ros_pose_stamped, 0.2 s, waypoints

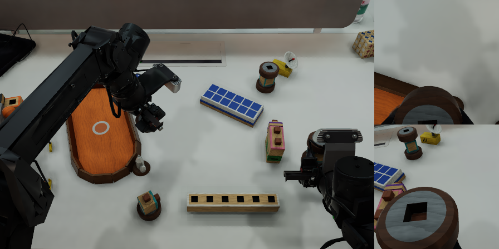R 379 -260 100, 91 -4 -41, -4 -100 0, 31. L 462 101 112, 16 -20 -97, -78 -63 0, 51. Camera -1 3 698, 61 1 -79, 0 -100 -2
right_pose: {position: {x: 0.3794, y: -0.2595, z: 0.1005}, orientation: {x: 0.839, y: -0.018, z: 0.543, w: 0.014}}
right_gripper: {position: 0.0310}
left_pose: {position: {x: 0.4620, y: 0.1012, z: 0.1115}, orientation: {x: 0.895, y: -0.427, z: 0.116, w: 0.054}}
left_gripper: {position: 0.0511}

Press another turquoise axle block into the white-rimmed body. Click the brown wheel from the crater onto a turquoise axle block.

right_pose: {position: {x: 0.3270, y: -0.2465, z: 0.1005}, orientation: {x: 0.913, y: 0.006, z: 0.407, w: -0.005}}
right_gripper: {position: 0.0184}
left_pose: {position: {x: 0.4147, y: 0.1005, z: 0.1340}, orientation: {x: 0.892, y: -0.434, z: 0.116, w: 0.056}}
left_gripper: {position: 0.0388}
